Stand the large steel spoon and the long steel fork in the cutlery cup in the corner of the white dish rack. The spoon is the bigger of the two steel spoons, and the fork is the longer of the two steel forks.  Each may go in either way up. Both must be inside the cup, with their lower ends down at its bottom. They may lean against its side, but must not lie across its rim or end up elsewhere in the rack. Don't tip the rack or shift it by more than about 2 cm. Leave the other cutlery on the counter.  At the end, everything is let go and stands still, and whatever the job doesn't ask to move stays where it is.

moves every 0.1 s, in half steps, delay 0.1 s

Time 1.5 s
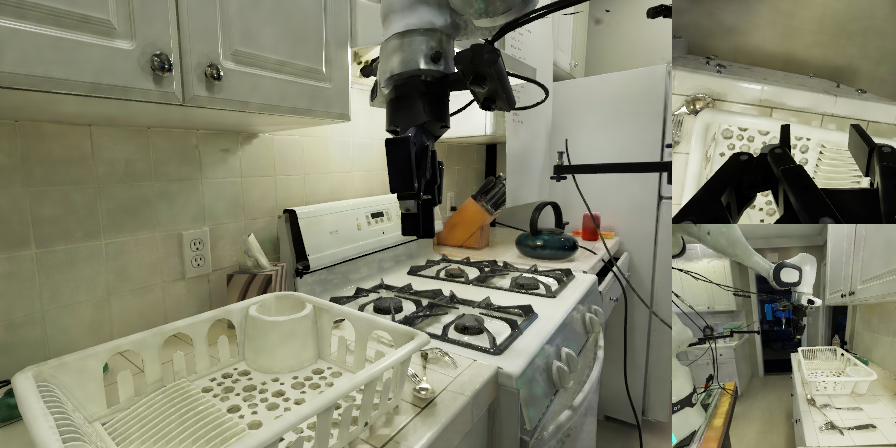C509 R521522363497597477451478416044e629425331

R505542565505500503500
R505544568507500502500
R503546572508500503500
R504552582508502503500
R505542565507500502500
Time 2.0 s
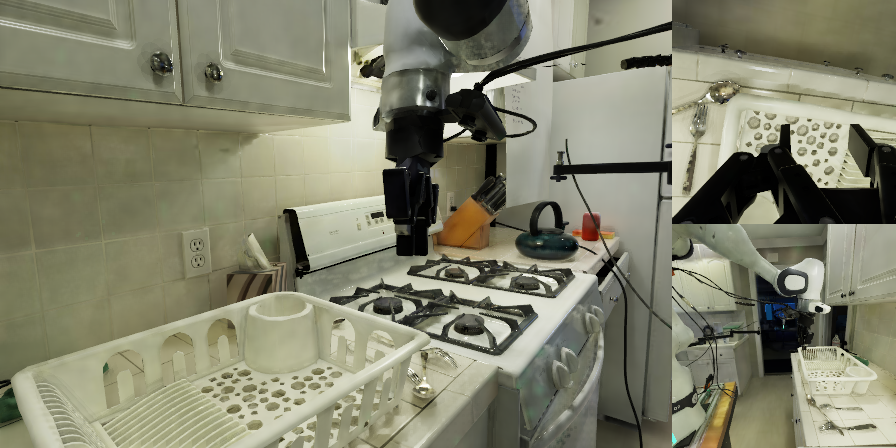C509 R522531375495598480448480417044e625426334

R506546570507500502500
R503548572508500503500
R503552581508500503500
R505542565507500502500
R505546568507500499500
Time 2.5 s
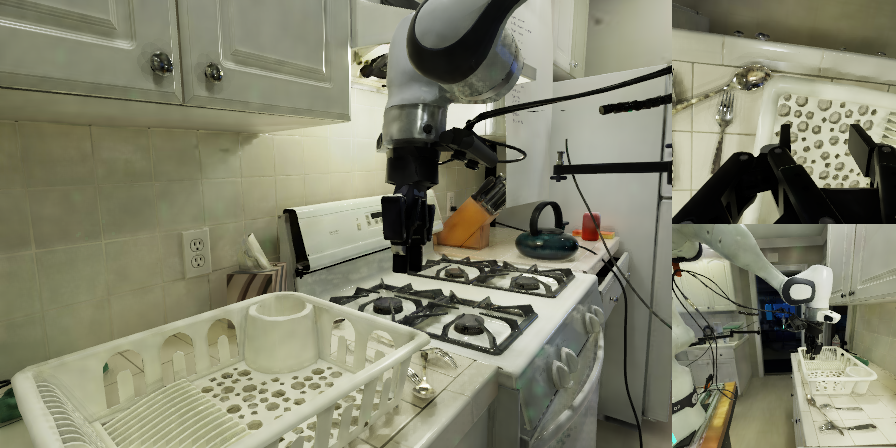C509 R522540387493598483446482418044e620428339

R502546574508500500500
R497550583508502500500
R496540571506500500500
R494542575507500499500
R491544580507500499500
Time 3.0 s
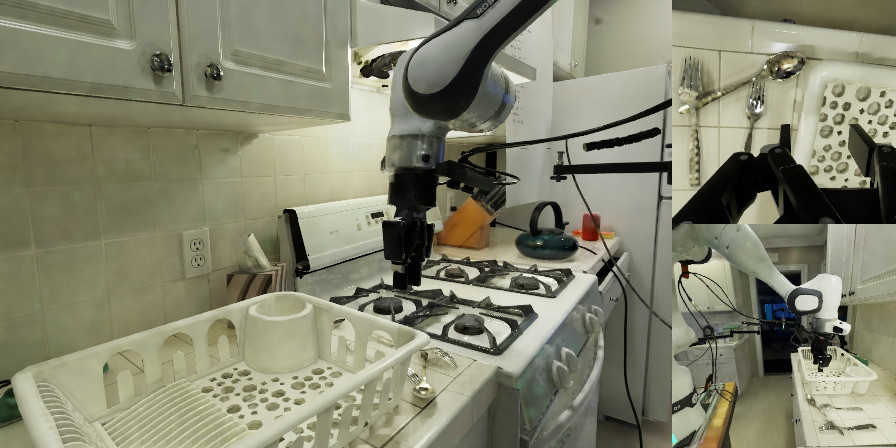C509 R524549398492599486443484419044e615430343

R489548590507500499500
R489538574506500497500
R487540579506500497500
R484542584506500495500
R482546594506500495500
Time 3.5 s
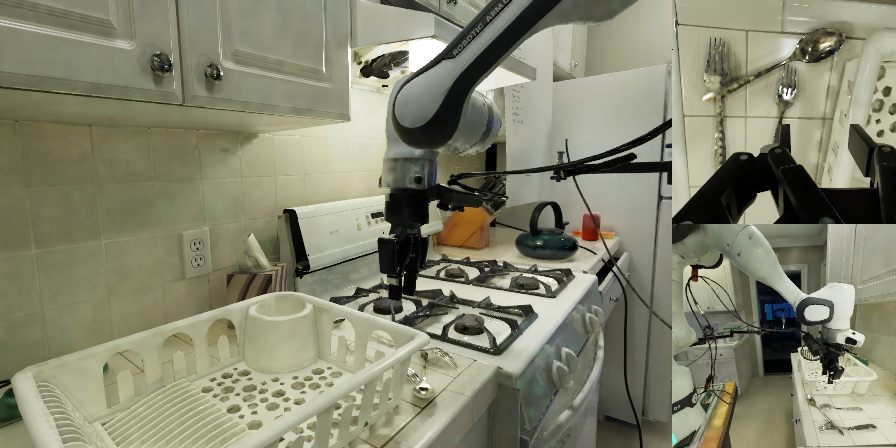C509 R524556409493599489440487421044e609434349

R483536580506500495500
R481538584505500493500
R477538588503500492500
R473540596503502489500
R480532580502500490500
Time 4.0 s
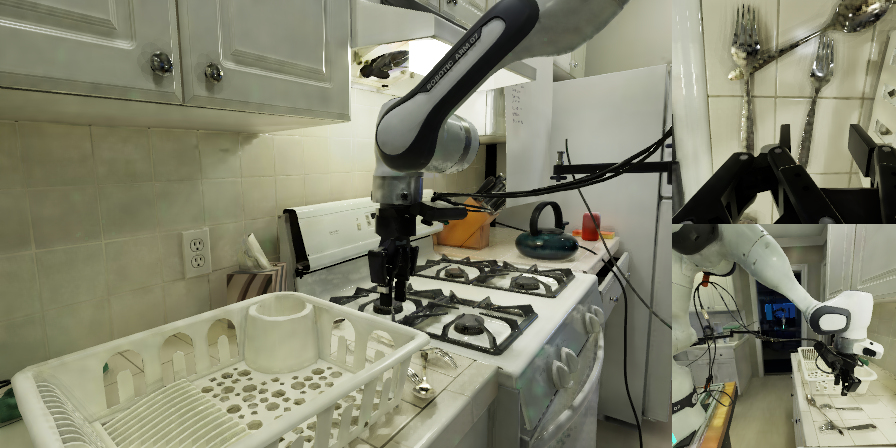C509 R522564422495600491438490422044e601441356

R477532582501500486500
R474530582498502483500
R470528586497502481500
R472526579498504483500
R472528571499504484500
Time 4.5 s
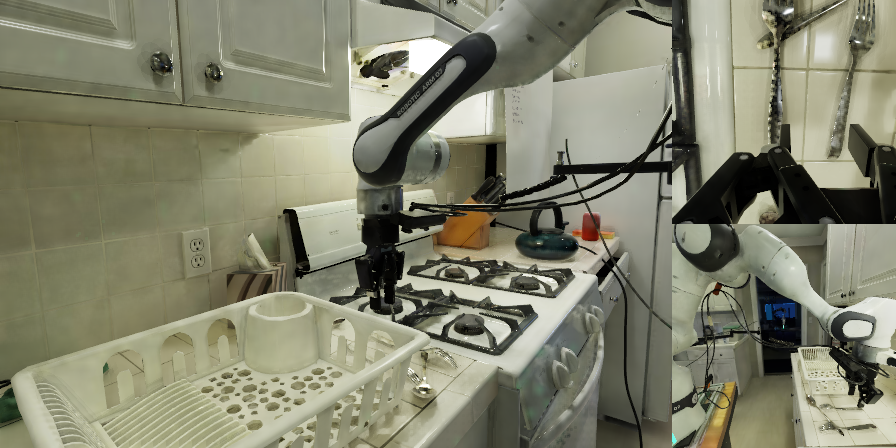C509 R518569434502600490437494423044e593451363

R475528560499504484500
R477524550499504487500
R482520543499504487500
R487516539501504489500
R488512535501504489500
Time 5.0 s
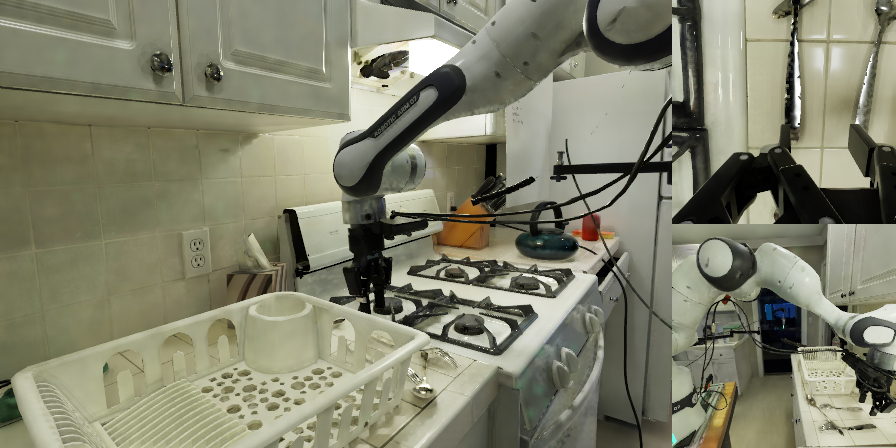C509 R515574441508599489436496423044e587462369

R491510532500502492500
R491508529500502492500
R493508531500502492500
R494506527500504492500
R496502522502504493500
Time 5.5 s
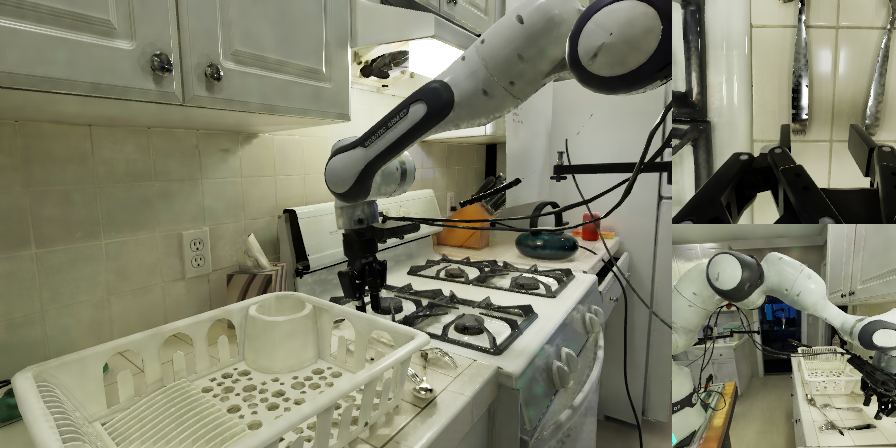C509 R513577444511599488435498424044e585468372

R499500517502502493500
R502496514502502496500
R502494511
R502494511
R502496509
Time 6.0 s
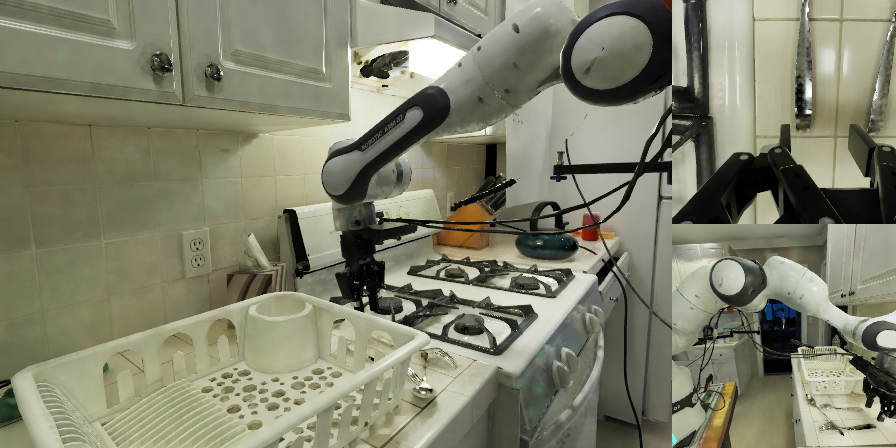C509 R513577446512599488435498424044e584471373

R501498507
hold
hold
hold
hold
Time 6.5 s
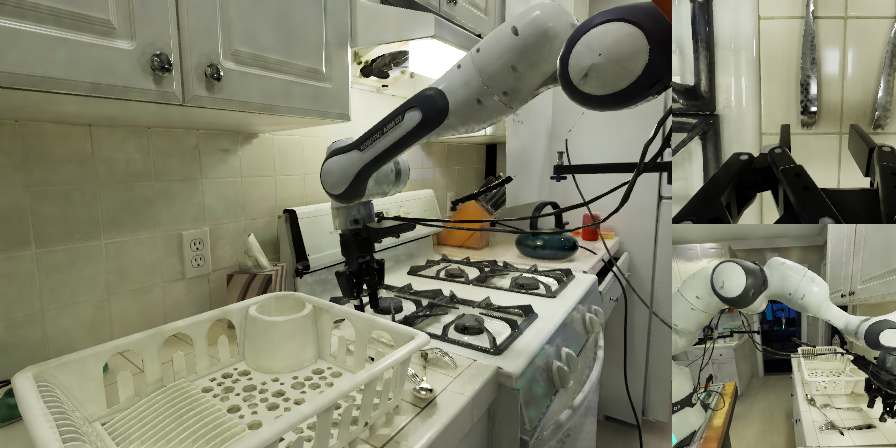C509 R513577447513598488434500425044e583472373

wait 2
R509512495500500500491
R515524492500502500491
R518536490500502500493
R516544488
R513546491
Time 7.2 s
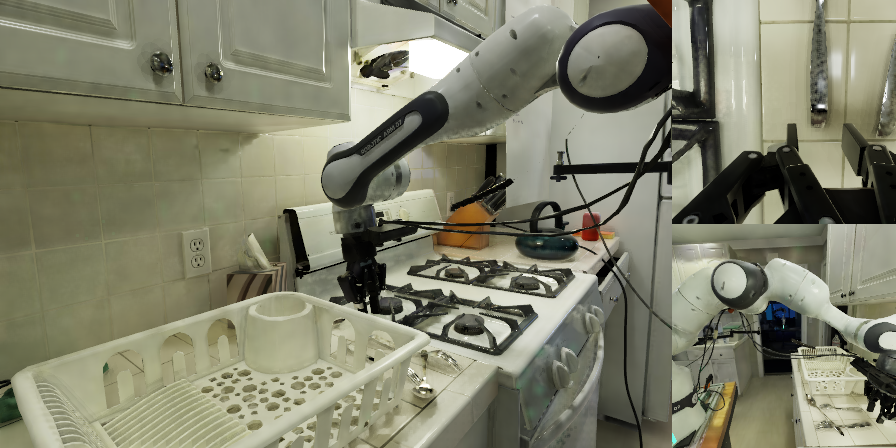C509 R514580447514598488434500425035e583473373

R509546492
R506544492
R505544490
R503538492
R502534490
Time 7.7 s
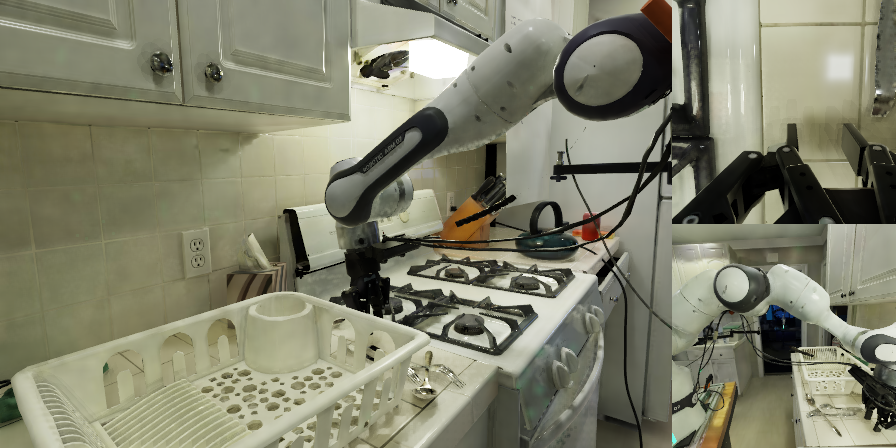C509 R516587446515598488434501425035e583475374

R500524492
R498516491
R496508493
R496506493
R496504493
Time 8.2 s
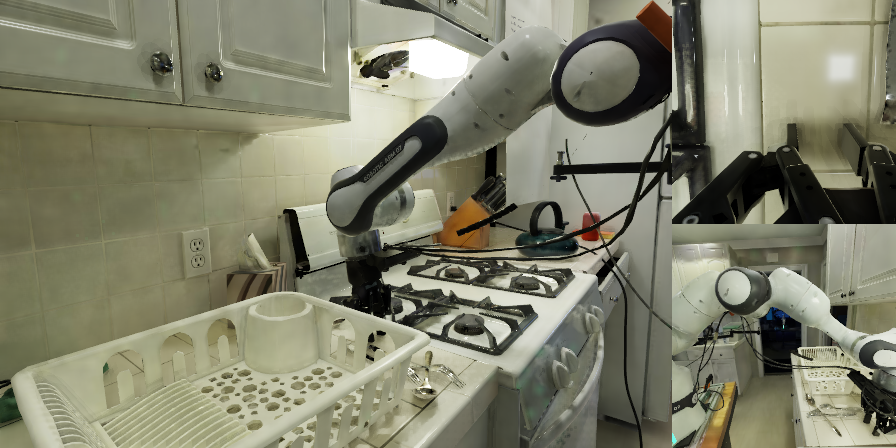C509 R517591446515598488434501425035e582476374

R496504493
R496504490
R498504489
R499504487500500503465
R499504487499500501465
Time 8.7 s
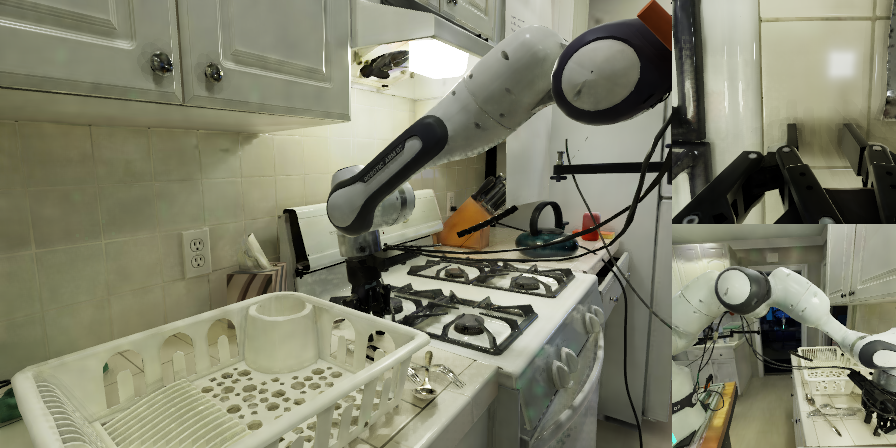C509 R516591446514598489434501425034e582476374

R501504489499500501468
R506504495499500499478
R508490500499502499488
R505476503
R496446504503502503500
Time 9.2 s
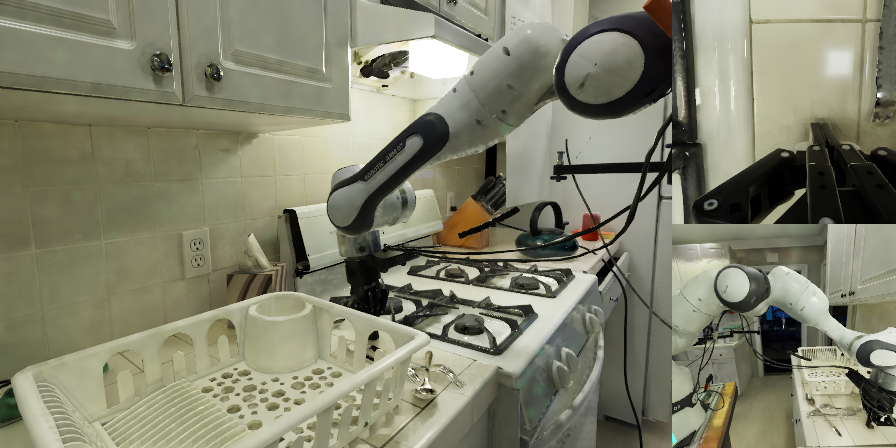C509 R515590445513599489434500425000e583474373

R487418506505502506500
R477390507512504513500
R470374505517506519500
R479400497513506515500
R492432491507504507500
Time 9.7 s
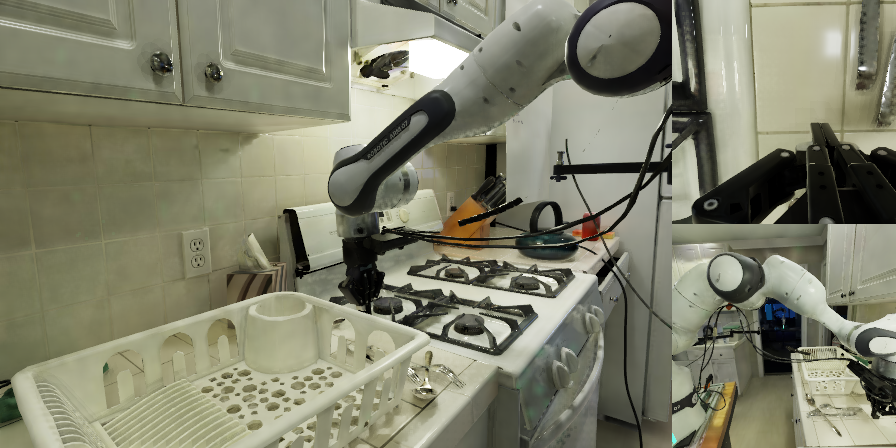C509 R511579447506600495433500426000e585468371

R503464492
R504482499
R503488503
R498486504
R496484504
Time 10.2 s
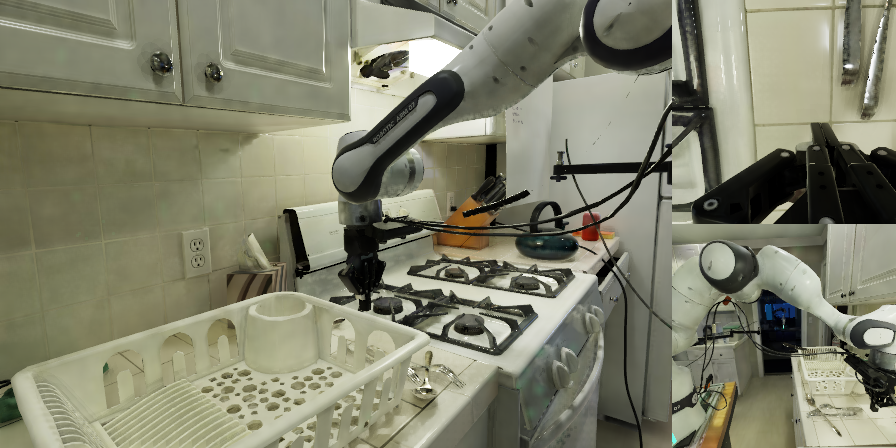C509 R511575446504600496432500427000e586463369

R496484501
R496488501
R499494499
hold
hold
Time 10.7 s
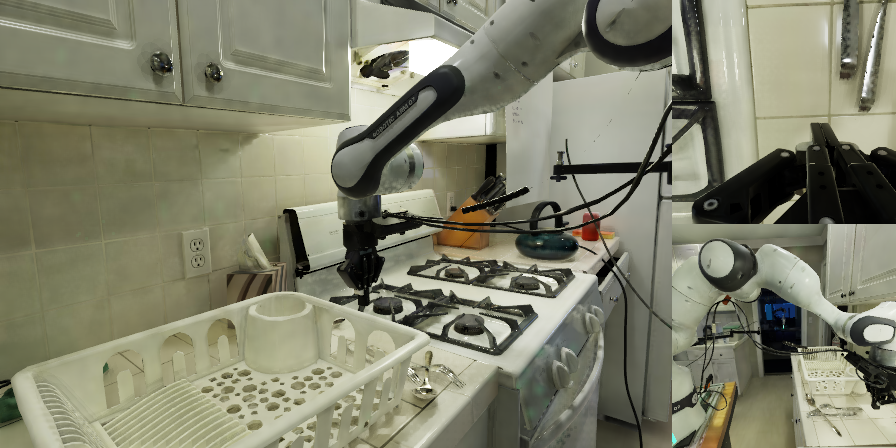C509 R510572446503600497432500427000e587462368

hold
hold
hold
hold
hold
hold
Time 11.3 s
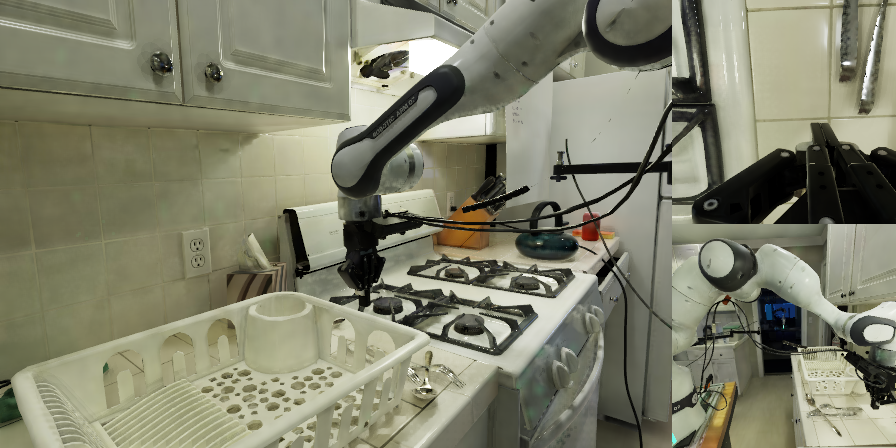C509 R511572446504600497432500427000e587462368

hold
R511504477496500498529
R524506452492498494529
R535510428488498492526
R540510416486498491516
R540506416486498491507
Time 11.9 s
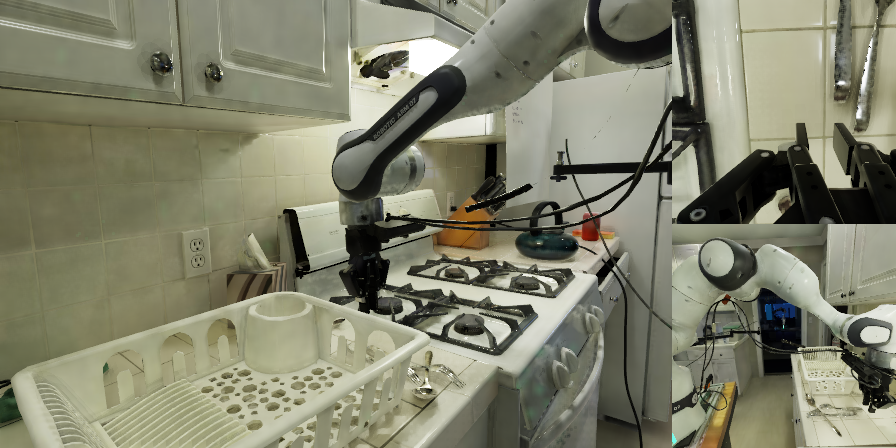C509 R514575440507599493432499427026e587461367

R535500428489498494500
R530502441490500495500
R527506452492500497500
R522508459493500498500
R516508464
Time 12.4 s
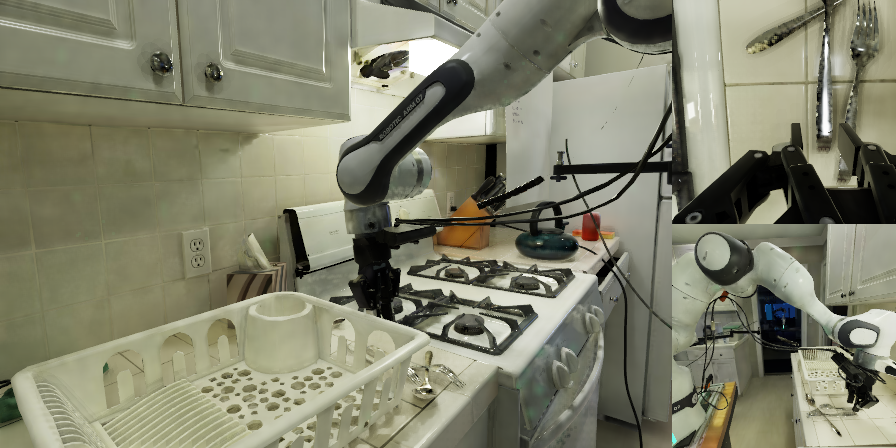C509 R519577430512598486432498426029e588457365

R512506468
R509504471497498500500
R506504473
R504504475
R504502478499500501500
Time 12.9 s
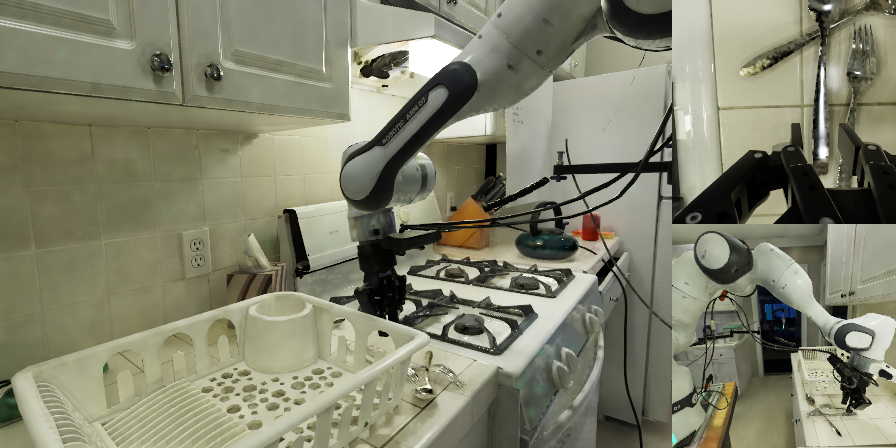C509 R521579426514598484433498426029e588457364

R502500482
R499496487
R498494491
R498494491
R498494491
R498494491
R496496493
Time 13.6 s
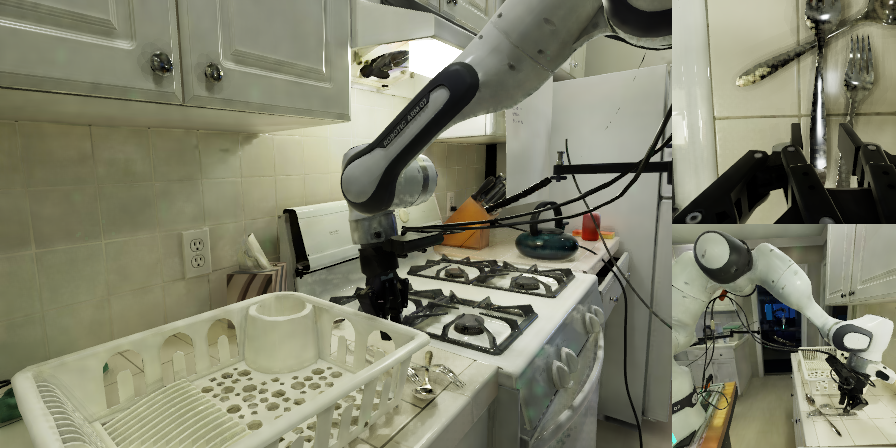C509 R522580425515597483433497426029e588456363

R497496497
hold
hold
R501502504
R501502504
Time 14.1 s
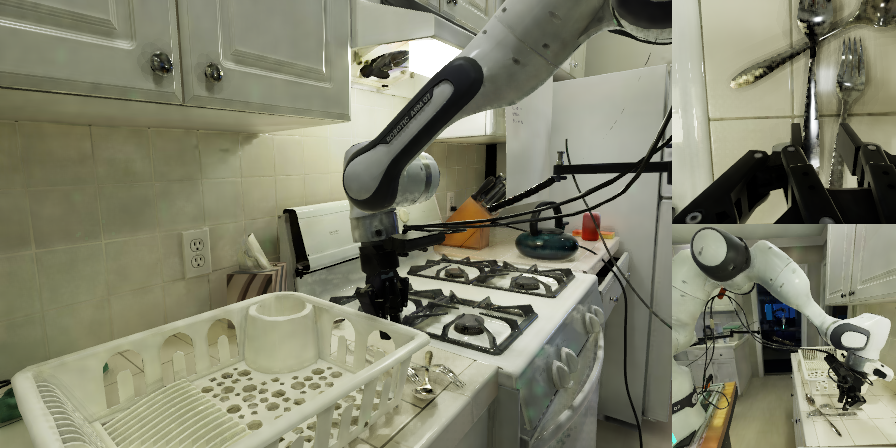C509 R522579424513598483432497426029e589455363

hold
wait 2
R501516499
R503528497500504500500
R504536496
R504540496
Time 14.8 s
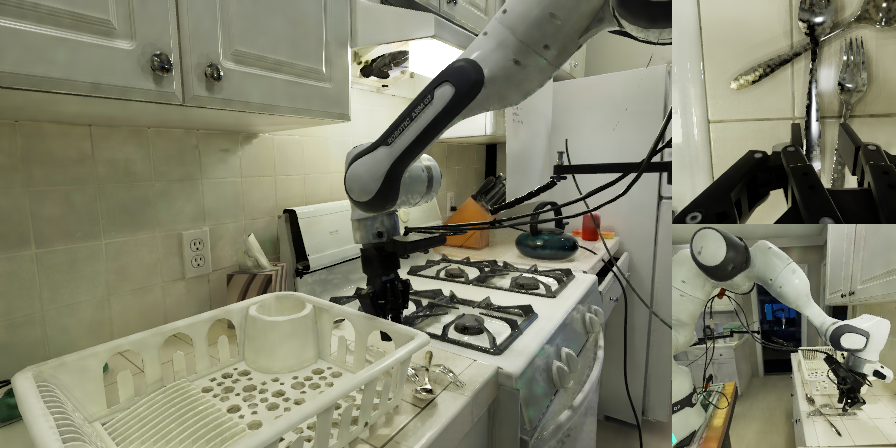C509 R522581423513598483432496427029e589455363

R502540496
R499540499
R497538497
R496538498
R496534498
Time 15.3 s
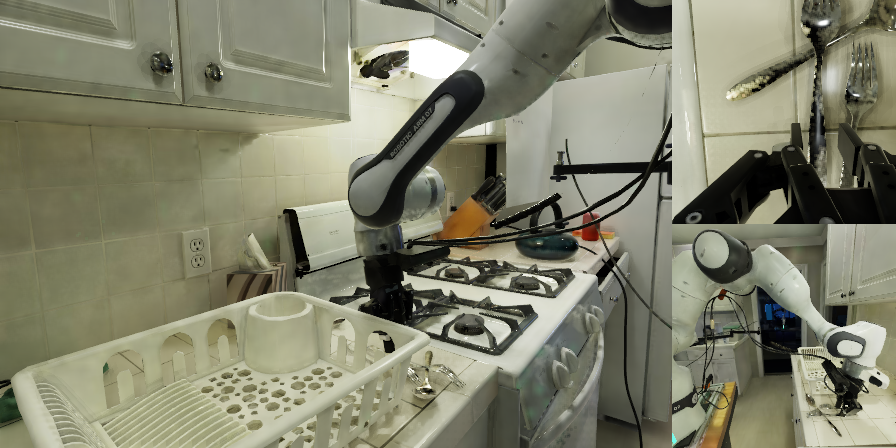C509 R524586422513598484432497427029e588456364

R497532500
R496526501
R496522501
R494518503
R494514503
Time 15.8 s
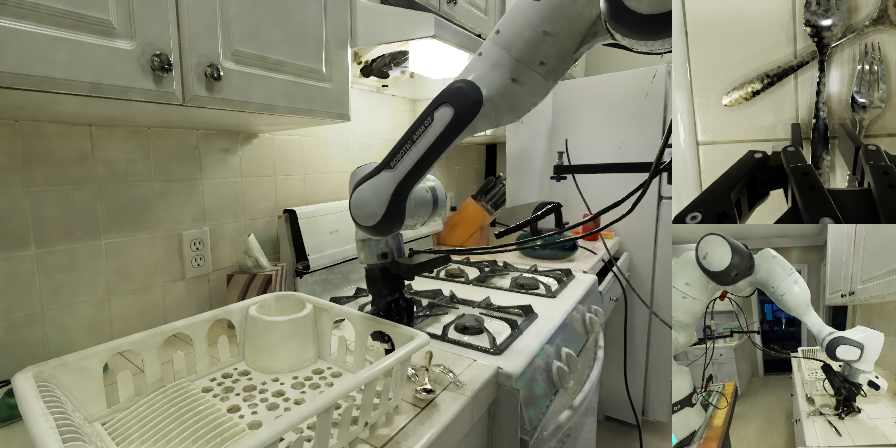C509 R524589422513598484432497427029e587457364

R493512501
R493512501
R493512501
R494512503
R496508504500500500471
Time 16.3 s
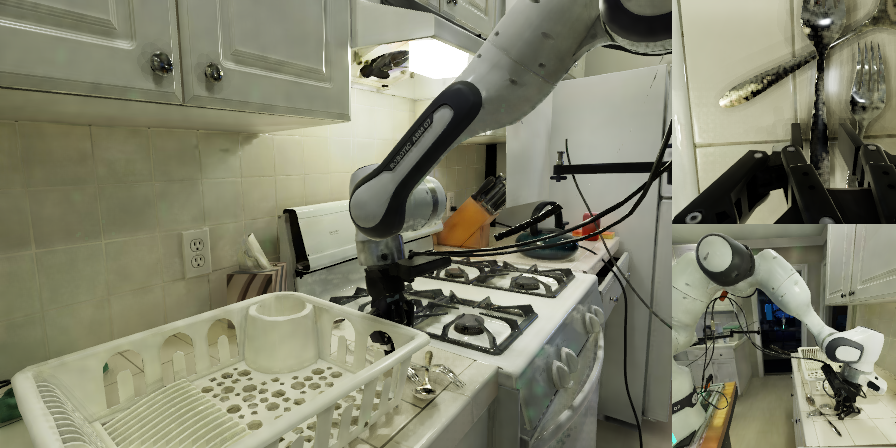C509 R524590421513598483431497428029e587458364

R494504505500500500471
R496502504500500500474
R496502504500500500485
R497490505500498500488
R497476508500498500488
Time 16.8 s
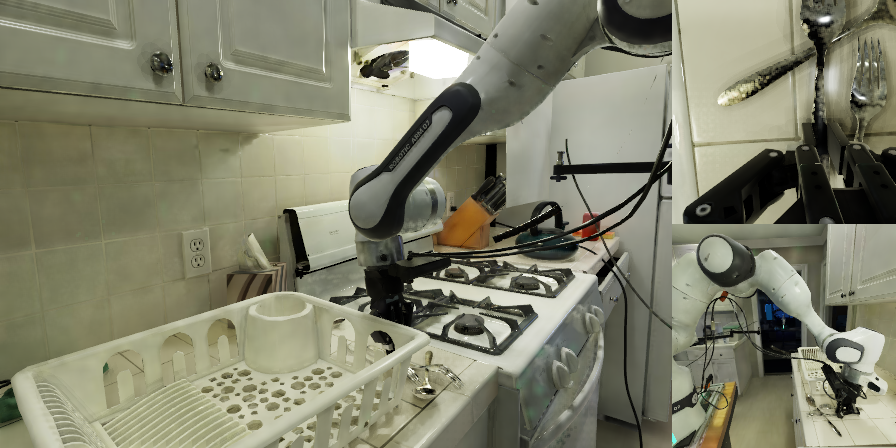C509 R523590422512598483431496428013e587458365

R503456524500498503488
R509436537503500506490
R522418564505498514490
R534406580507498520490
R534402583511494528490
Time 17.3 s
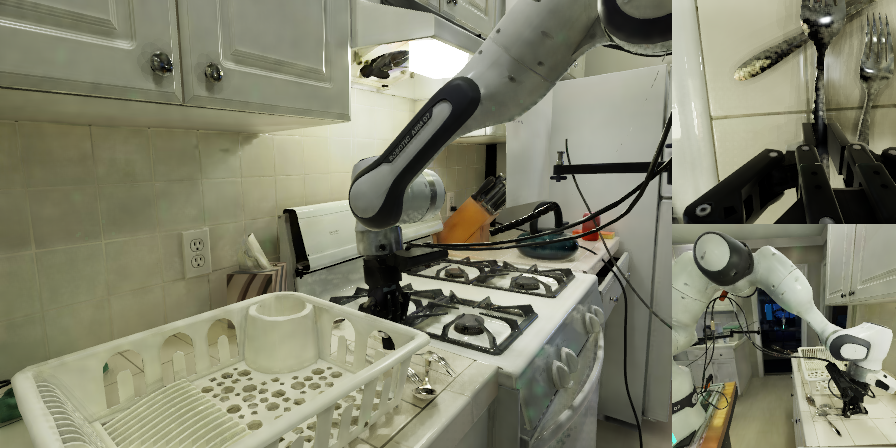C509 R522585429508599486430495429013e589457366

R530404575514492531490
R525430540512492522490
R521454505506492513490
R515472484503494506490
R511482477500494503490
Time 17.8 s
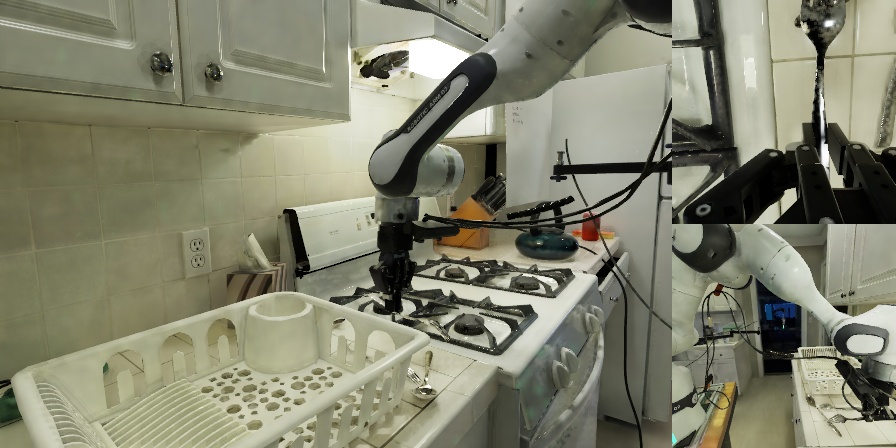C509 R525574443495600492431491428013e596452367

R511482477500494503490
R512482481501494501490
R512482484
R511486485
R508492491
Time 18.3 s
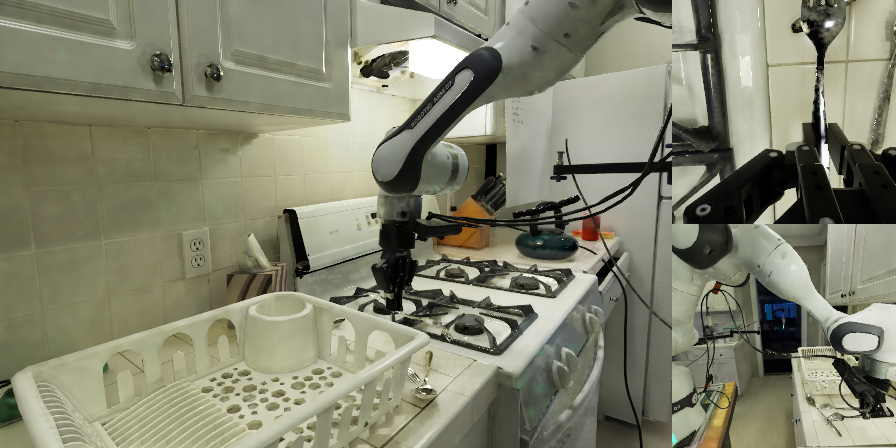C509 R525572441494600493433490427013e597450366

R506498497
R504504502
R501506504
R500506506
R498504507
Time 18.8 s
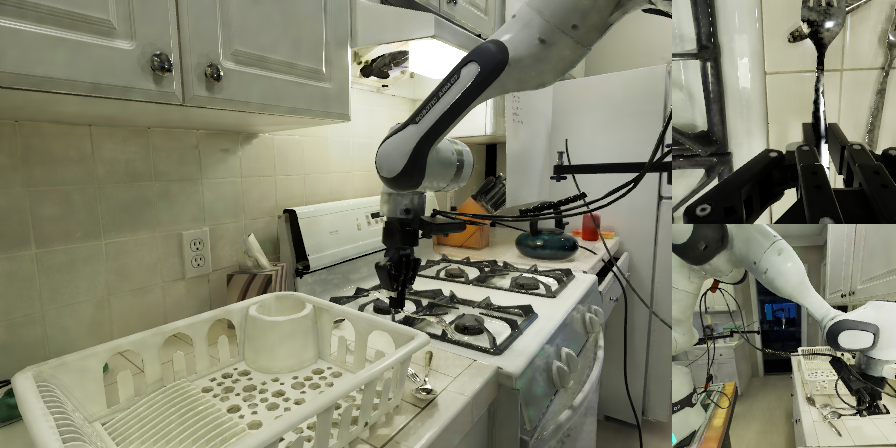C509 R526571439494599492433490426013e598448365

R498502507
R498502507
R497502505
R497502505
R496502504
R481478503505498506490
R467454502509498510490
R439422498520496520490
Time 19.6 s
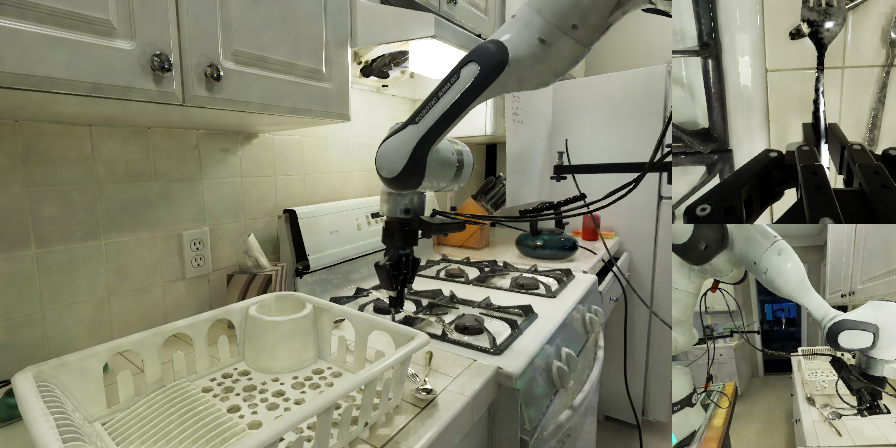C509 R525571440493600494433491426013e598448364

R421396490527494527490
R410376481531494531490
R412372471532494533490
R417372467531496534490
R418378466531498534490
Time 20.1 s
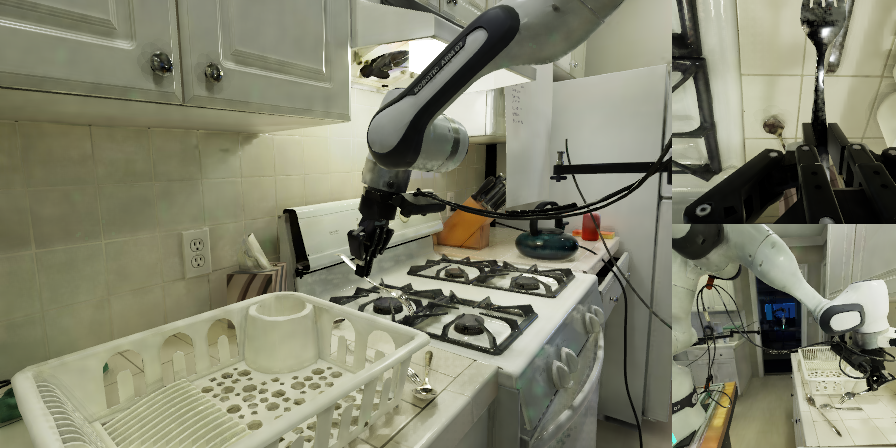C509 R507553442475596513439494421013e600443358

R416384463531500534490
R411392461531500534490
R402402456531500537490
R396410453531500537490
R405428457526500535490
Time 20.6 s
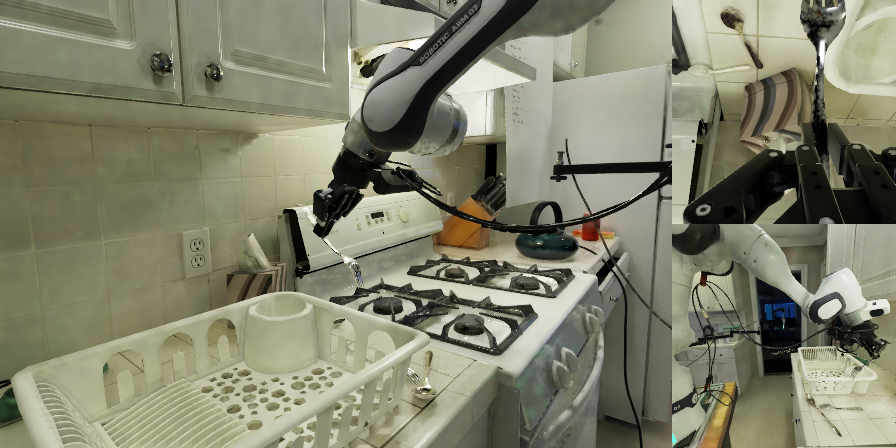C509 R487531438453582532442498418013e601439351

R414444461522502531490
R421456469520502528490
R447476483515504519490
R440490484515504519490
R427496485516502524490
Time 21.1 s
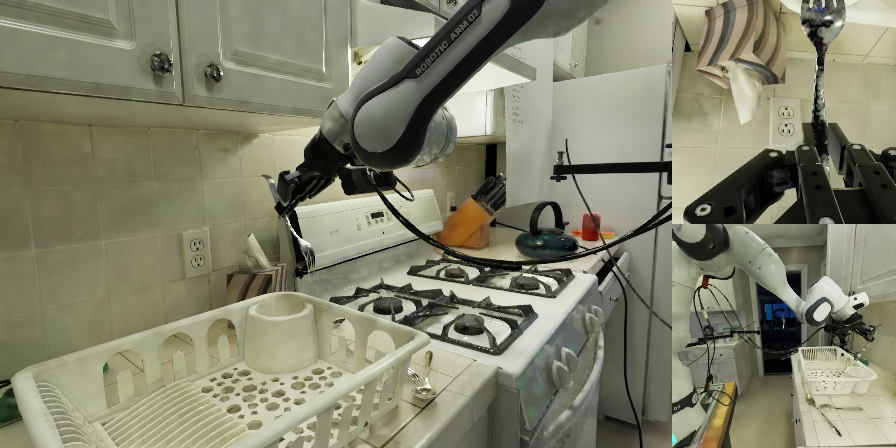C509 R472520431439567542443500418013e596440346

R426498486514502522490
R433532491512502519490
R445560498508502515490
R461584508504504510490
R472598514501504507490
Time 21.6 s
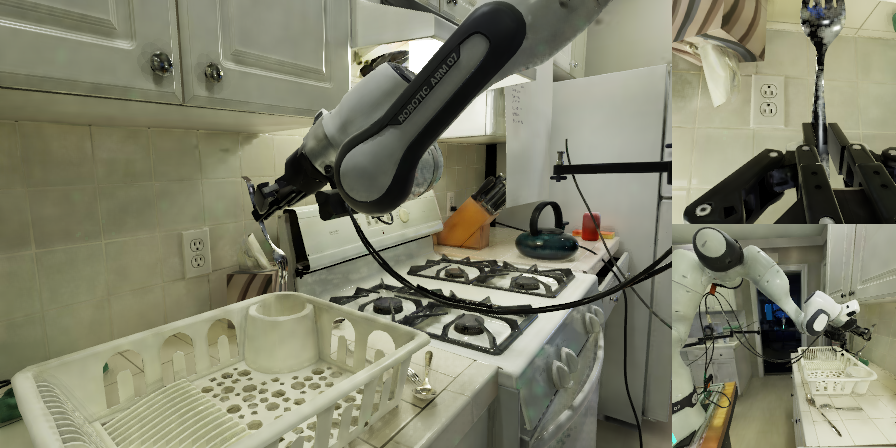C509 R462524427432556547444501417013e588446344

R478578514500504506490
R481576515497504505490
R484578515497504505490
R485580513497504505490
R487566509495502507490
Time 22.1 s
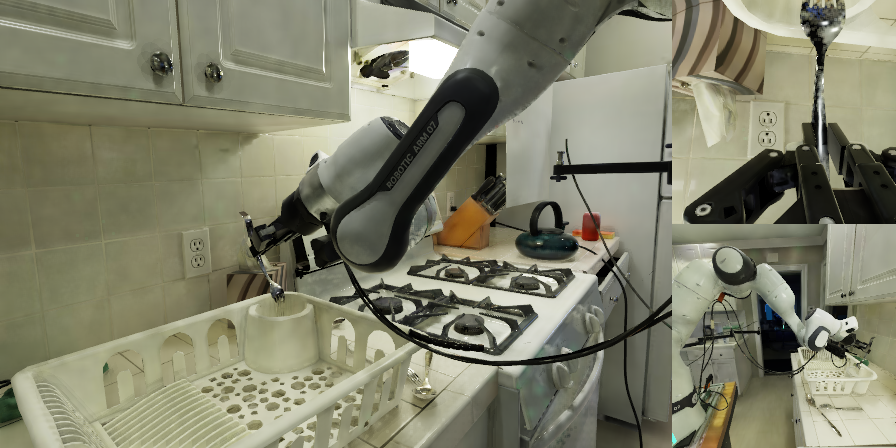C509 R460540428432555548444503418013e580455346

R487562506495502507490
R487552506495502507490
R488546505495504507490
R488540505494504508490
R490536504493504507490
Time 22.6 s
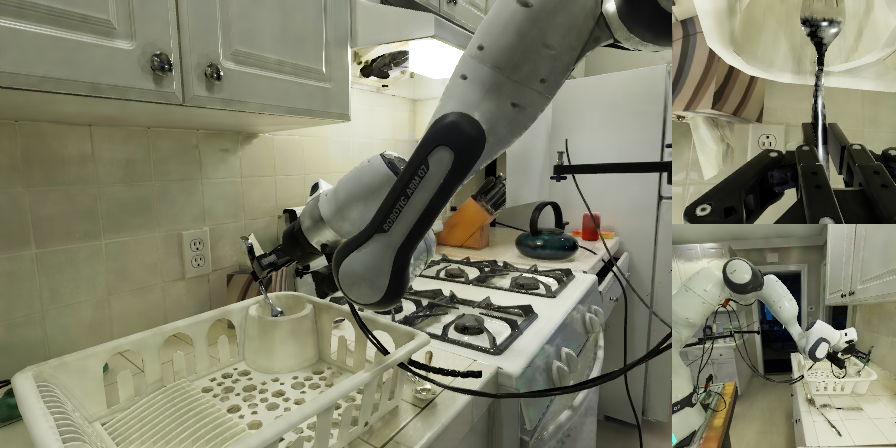C509 R460551428432555549444504417013e575462347

R490530504493504507490
R491526505494504505490
R491522505495504507490
R493522504495504507490
R493524504495504507490
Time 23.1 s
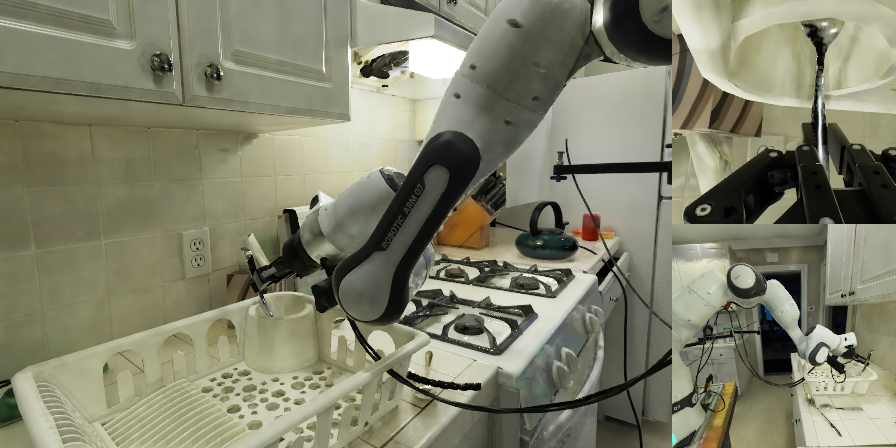C509 R460556428432555549444504417013e573465348

R493518504493504507490
R493512504493504507490
R493506504493504507490
R493504504494502505490
R493504504494502505490
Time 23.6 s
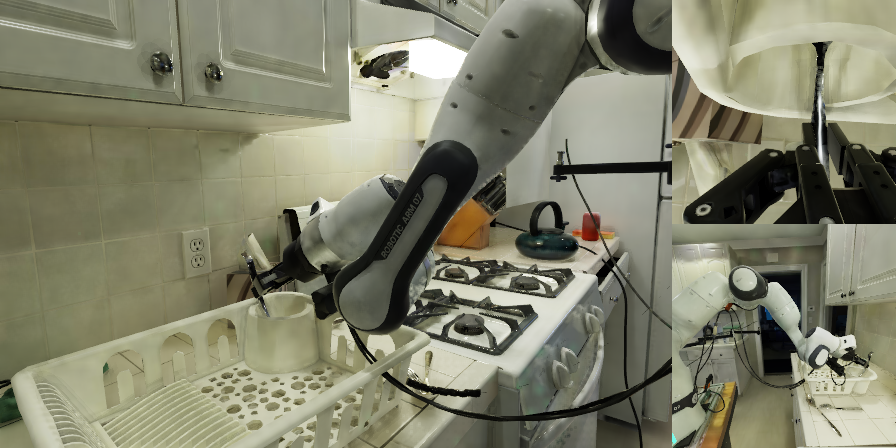C509 R460558428432555549444504418013e573467349

R493504504494502505490
R494504503494502505490
R494502503
R497502500
hold
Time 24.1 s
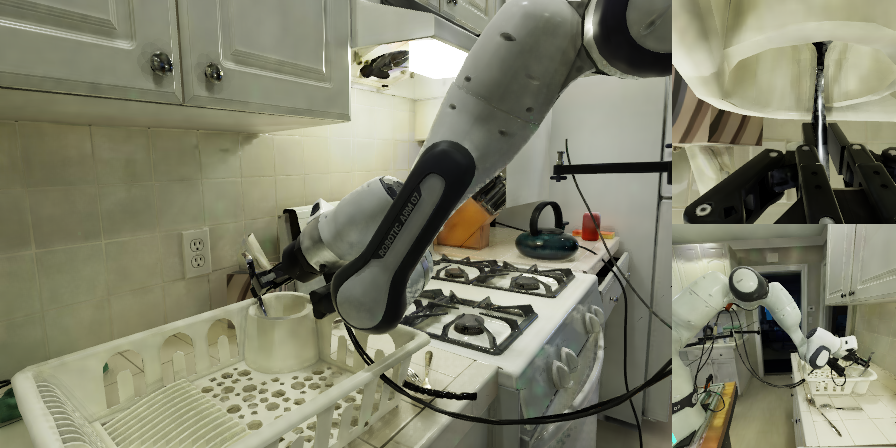C509 R459558429431555548442500418012e573467350

hold
hold
hold
R499500499501500499522
R500500497501500499522
R510492491500500500522
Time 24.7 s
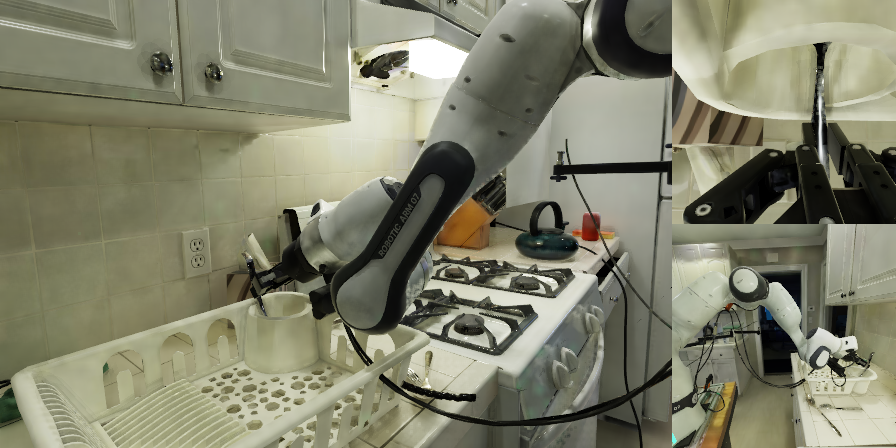C509 R459558429431554548442499418017e573467350

R524484484499500499512
R553472485492506497513
R582464483482512495510
R602464491471520491510
R618470499460526488500
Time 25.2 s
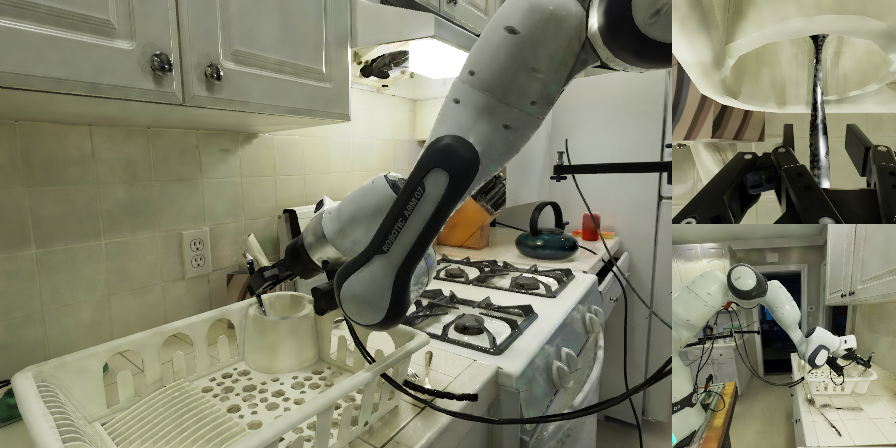C509 R462556428431554548441496420042e575464350

R622484504453530483500
R623494502450532483500
R622502495450532483500
R621510488450532483500
R620514481449532482500
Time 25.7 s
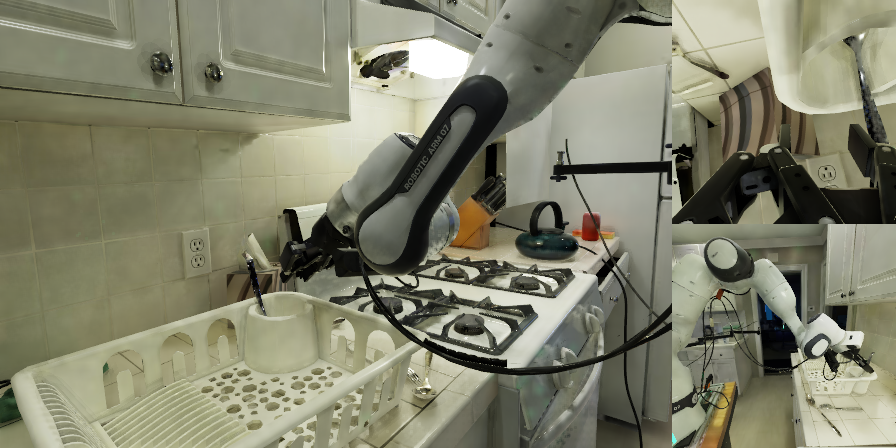C509 R477554433444570544427483434044e585452352

R620516478449532482500
R619514474449532482500
R619514471450532483500
R618514470451532482500
R618516470451532482500
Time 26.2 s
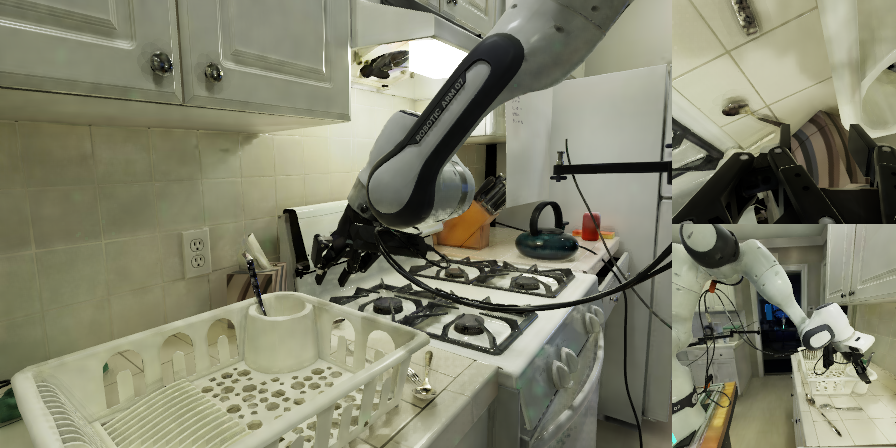C509 R494557435460585532413476457044e593445352

R616516471451534482500
R616518471451534482500
R612518472451534482500
R608518470451534485500
R601518474453534483500
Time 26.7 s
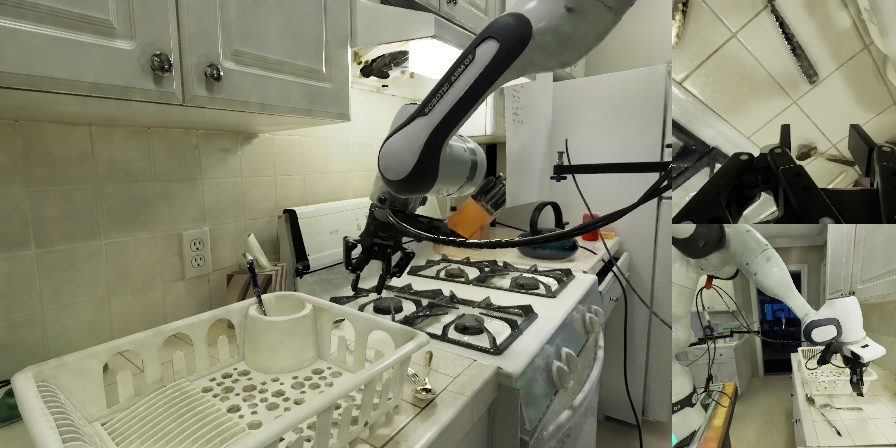C509 R512562434475596515404478482044e599441354

R593518475453536483500
R588518478453536483500
R580522479454536485500
R575528481454534485500
R563534484458532486500
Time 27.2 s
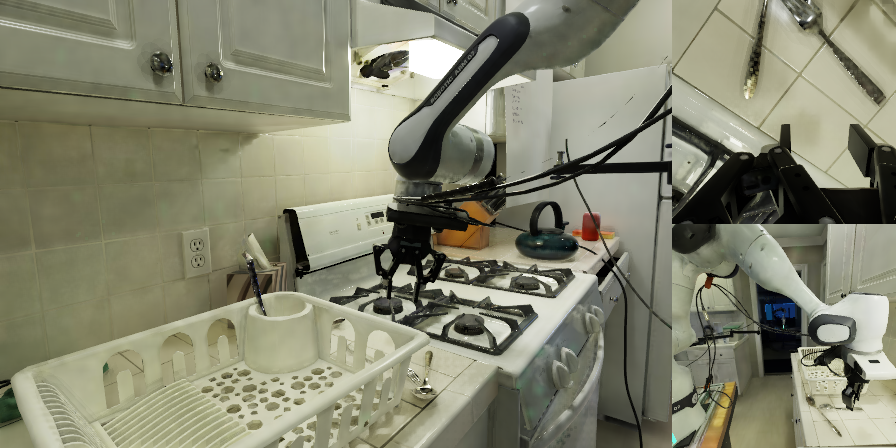C509 R529566433486599494401486507044e601441357

R549532486465526488500
R533532483471520491500
R521530481476516494500
R514526480479514495500
R511520479483512496500
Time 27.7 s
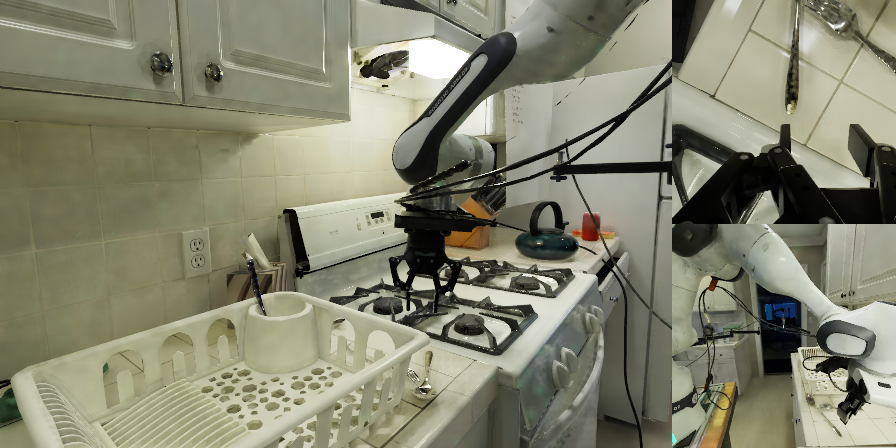C509 R537572433491597480402495522044e600445362

R511516479483510496500
R511512479485510498500
R512512481485510498500
R512512481485510498500
R508508482486508499500
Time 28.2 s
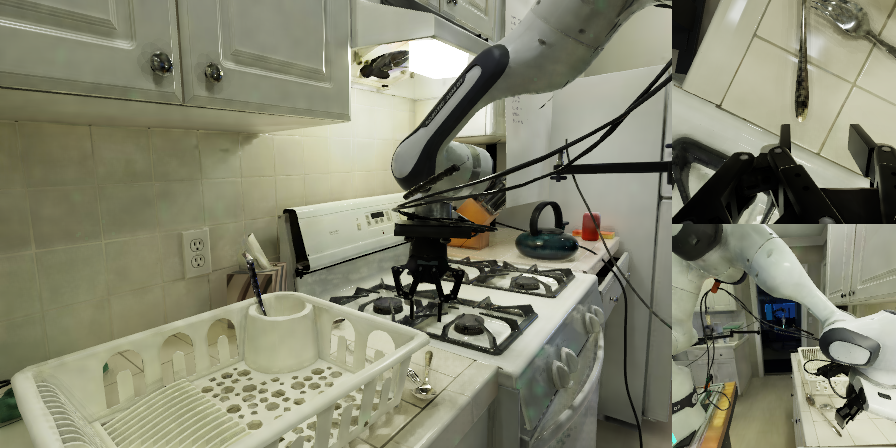C509 R539576432492597475403498526044e599447364

R505502485489506499500
R502498485490504501500
R501494483490504501500
R502494482490504501500
R502494482490504501500
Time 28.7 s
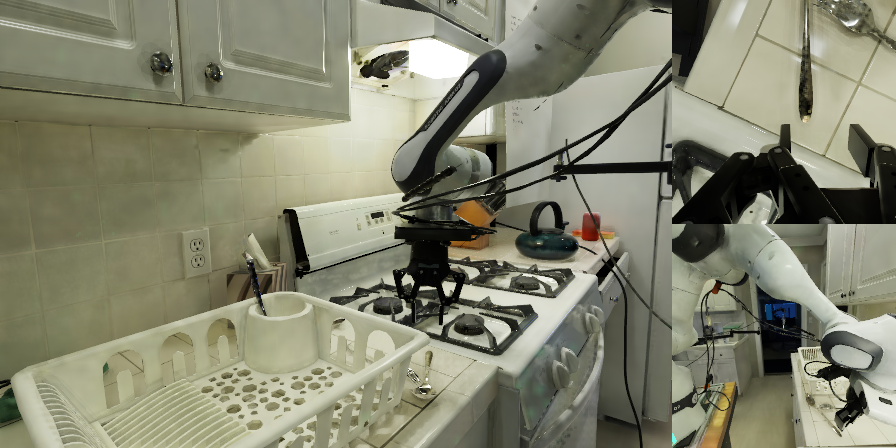C509 R540578432492596474404500527044e598448365

R504496486493502501500
R503496492
R502498496
hold
hold
